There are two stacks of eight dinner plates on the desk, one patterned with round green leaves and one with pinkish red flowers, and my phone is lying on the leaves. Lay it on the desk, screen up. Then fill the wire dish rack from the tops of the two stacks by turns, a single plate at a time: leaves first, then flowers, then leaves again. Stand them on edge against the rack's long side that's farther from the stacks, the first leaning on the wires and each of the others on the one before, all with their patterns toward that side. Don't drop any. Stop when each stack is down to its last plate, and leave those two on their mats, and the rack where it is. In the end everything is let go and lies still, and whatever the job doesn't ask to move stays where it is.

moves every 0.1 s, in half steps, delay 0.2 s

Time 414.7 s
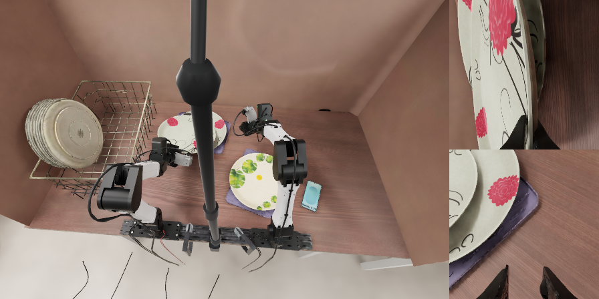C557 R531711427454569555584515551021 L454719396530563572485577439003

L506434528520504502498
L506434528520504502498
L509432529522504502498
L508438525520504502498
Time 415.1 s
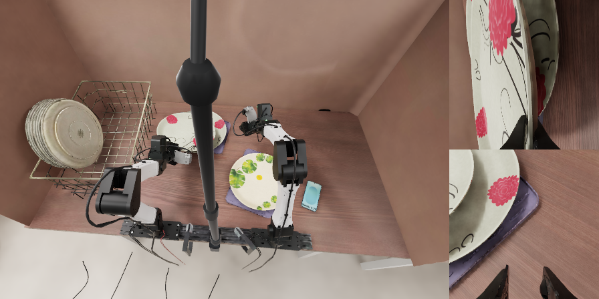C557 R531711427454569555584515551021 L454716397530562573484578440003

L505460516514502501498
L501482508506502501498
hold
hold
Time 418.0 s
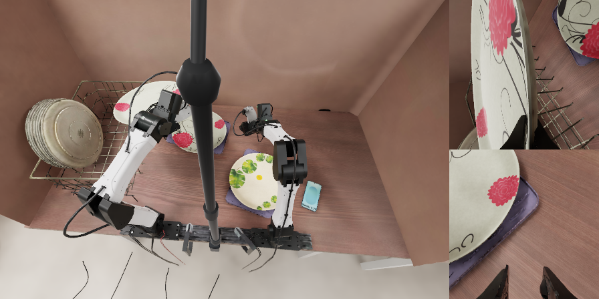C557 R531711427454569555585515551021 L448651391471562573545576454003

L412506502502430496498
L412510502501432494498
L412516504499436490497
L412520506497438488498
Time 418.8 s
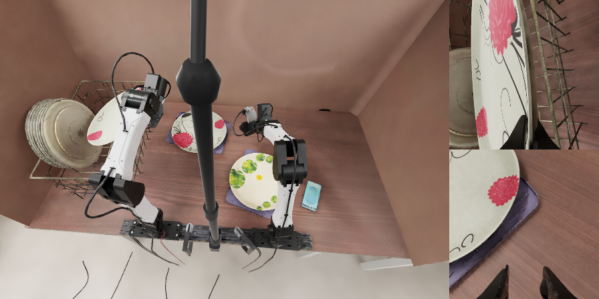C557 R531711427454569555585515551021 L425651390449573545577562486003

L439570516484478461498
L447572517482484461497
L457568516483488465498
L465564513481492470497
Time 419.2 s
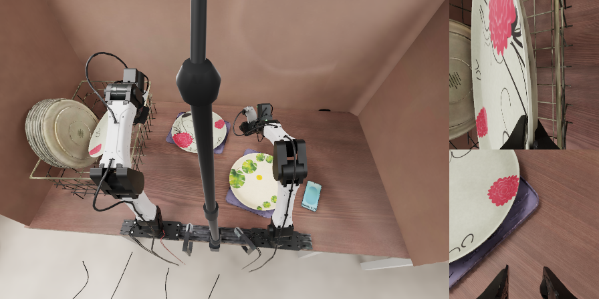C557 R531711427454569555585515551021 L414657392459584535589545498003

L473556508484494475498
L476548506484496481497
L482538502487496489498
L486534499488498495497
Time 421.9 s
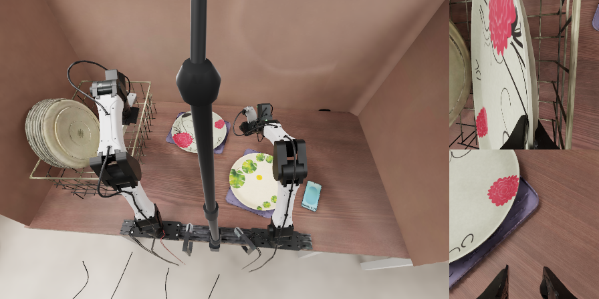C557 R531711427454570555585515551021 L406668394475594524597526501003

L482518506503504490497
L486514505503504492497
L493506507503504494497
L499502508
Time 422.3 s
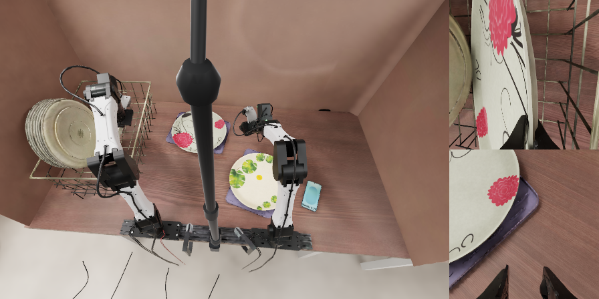C557 R531711427454570555585515551021 L401671393478595524597522503003

L493500509504502496514
L489500507504502496512
L473488508503506508517
L465474511504510518509
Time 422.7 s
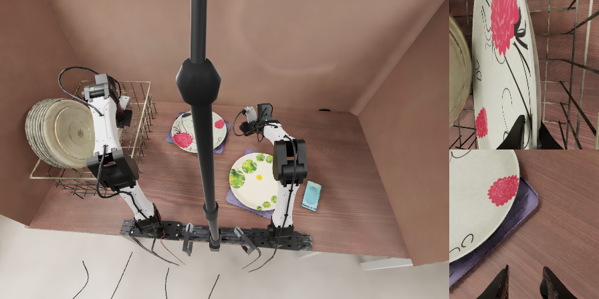C557 R531711427454570555585515551021 L400671393478595524598522502010

L449460515505512528515
L439452514505514534510
L431448514503514536515
L427448511499516538510
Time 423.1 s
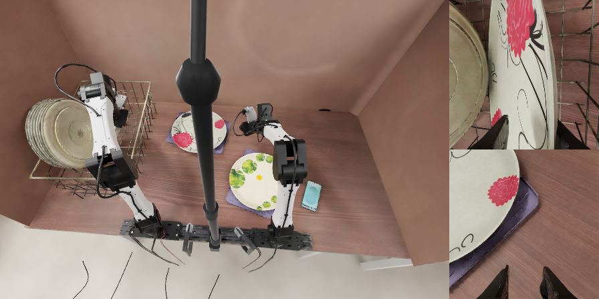C557 R531711427454570555585515551021 L395668393471592526595530498031

L423452511499516538515
L423460511499516538510
L421468509497516538515
L416476500493514537510
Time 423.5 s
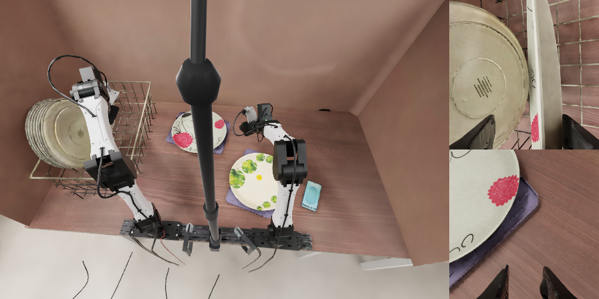C557 R531711427454570555585515551021 L384660396456584531587548492050

L419486491489514535515
L421496489487514533511
L431490492489516531515
L439478495493518531510
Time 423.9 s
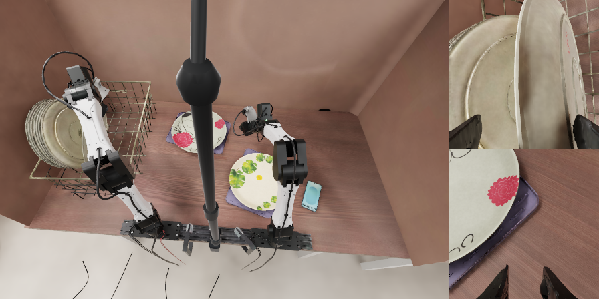C557 R531711427454570555585515551021 L369656398441573536574566488070

L445472495495518531513
L451470494497518528508
L459472494496516526500
L467474495498516522500
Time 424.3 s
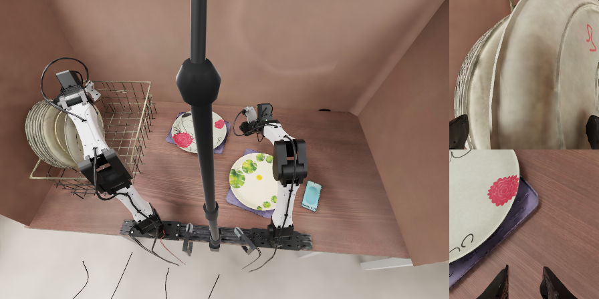C557 R531711427454570555585515551021 L356655399431562537561577482087

L486480497499514514500
L490482499501514512500
L492480503503514512500
L494480501503514512500
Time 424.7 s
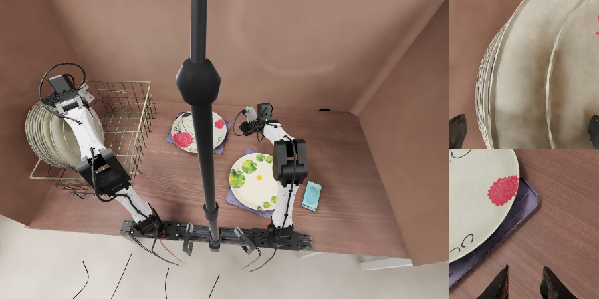C557 R531711427454570555585515551021 L348654398426555539550584478089

L498482502505512510500
L500480502505512508500
L500480504507512505500
L504480504506512503500
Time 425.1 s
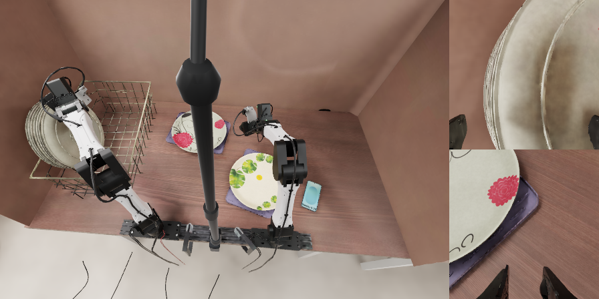C557 R531711427454570555585515551021 L344654398423550539543587476089

L505484506506514503500
L503484506507514505500
L502484504506510503500
L504486502506508501500
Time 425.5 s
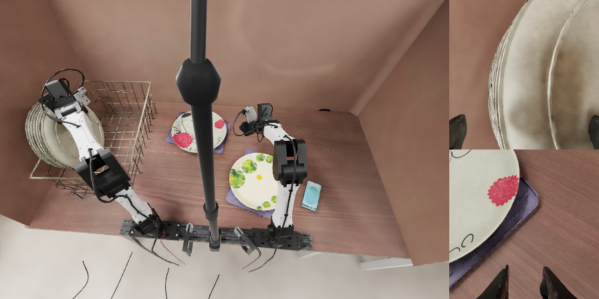C557 R531711427454570555585515551021 L342653398422547541540588474089

L504486502506506499500
L504486500506506499500
L504486500508506499500
L504486500508504499500
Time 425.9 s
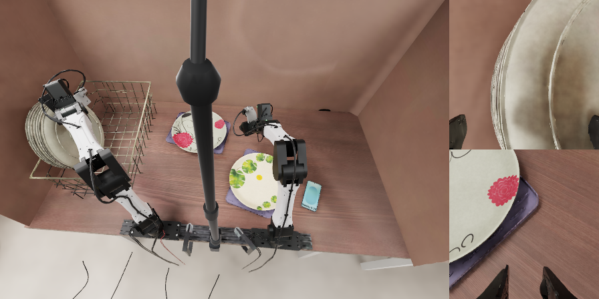C557 R531711427454570555585515551021 L342653399423547543538588473089

L504488500506504499500
L504488500
L504490500
L504492502
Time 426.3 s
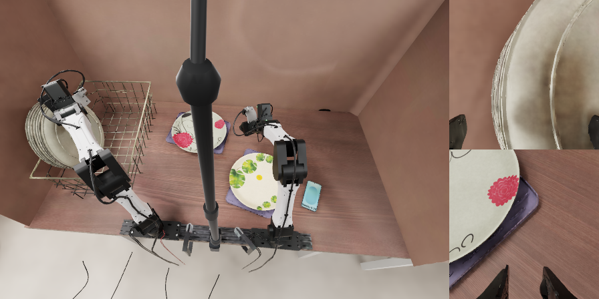C557 R531711427454570555585515551021 L342653399424546545539589474089

L504496502
L504500504
L504500502
L504500502
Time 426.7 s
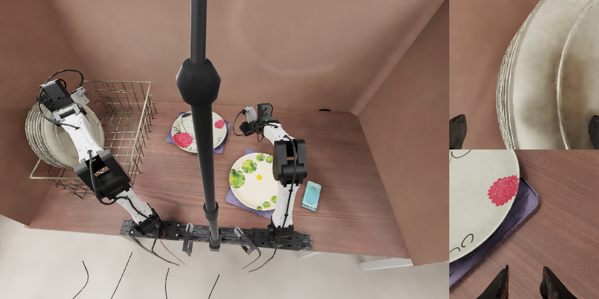C557 R531711427454570555585515551021 L342651398423545546538589475089

L504500502
L502500502
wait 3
R500500500500500500515 L517498492
R500500500500500500515 L533496483
R500500500500500500523 L563492466500502500500
R500500500500500500516 L591488460500508500500
R500500500500500500522 L607482458500516500500
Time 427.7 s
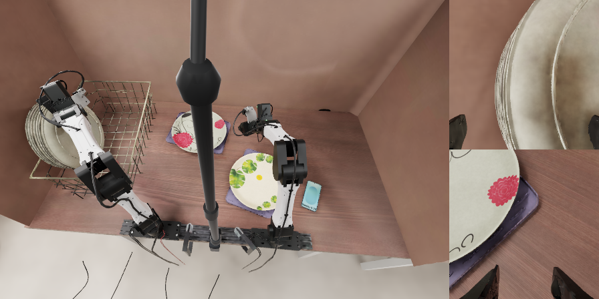C557 R531711427454570555585515551039 L345651396424545546538589475089

R500500500500500500516 L611478460500522500500
R500500500500500500522 L598484469500524500506
R500500500500500500515 L589492482498526500506
R500500500500500500522 L568504494494524499500
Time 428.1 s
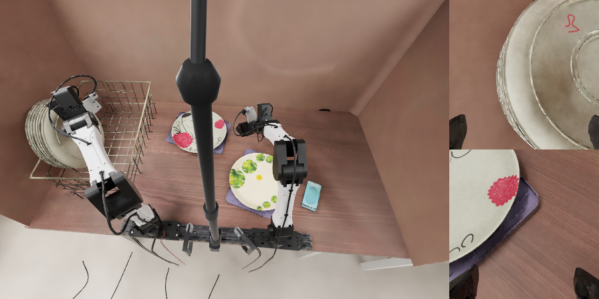C557 R531711427454570555585515551070 L362646387427544552536590475090

R500500500500500500516 L554512501492522499500
R500500500500500500507 L533516509492516499500
L519520512492512499500
L511522515492508499500
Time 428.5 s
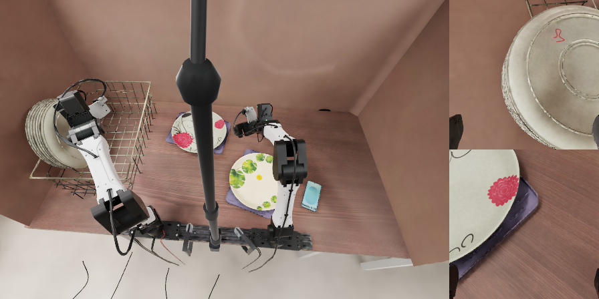C557 R531711427454570555585515551096 L372642382431542559533591473094

L509522513492508499500
L507520513494508499500
L507520513494506499500
L505516512494506499500
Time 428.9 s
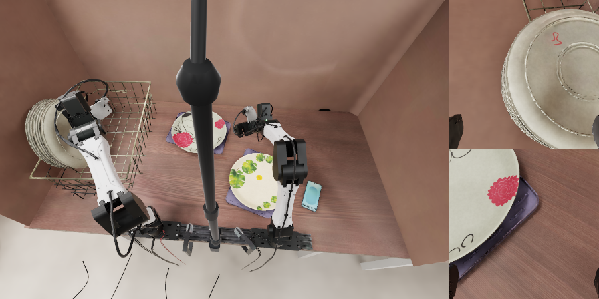C557 R531711427454570555585515551096 L373642383432543560532590472094

L503512510
L499510506
L499508506
L499508506
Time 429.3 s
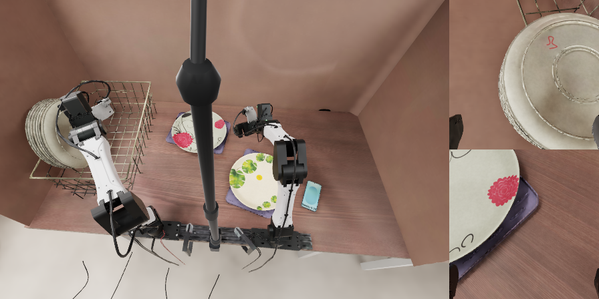C557 R531711427454570555585515551096 L374643383434544561532590470094

L498506504
hold
hold
hold
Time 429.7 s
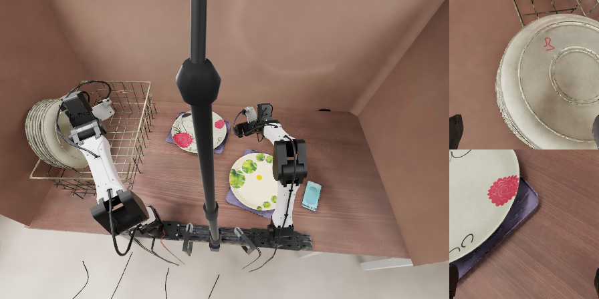C557 R531711427454570555585515551096 L374645384434545560532589468094

hold
hold
hold
hold
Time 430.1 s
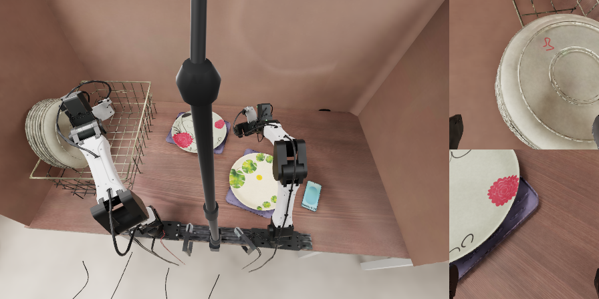C557 R531711427454570555585515551096 L374645384434545560532589468094

hold
hold
hold
hold
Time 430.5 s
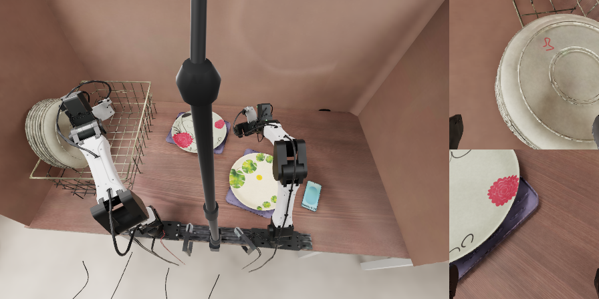C557 R531711427454570555585515551096 L374645384434545560532589468094

hold
hold
hold
hold
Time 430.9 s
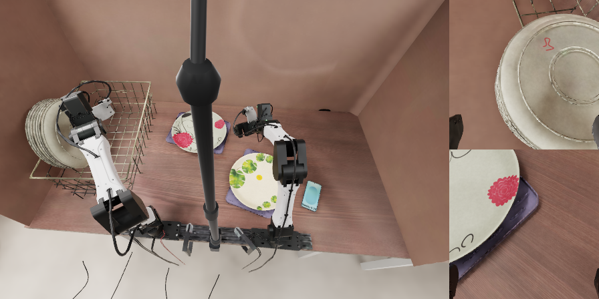C557 R531711427454570555585515551096 L374645384434545560532589468094

done
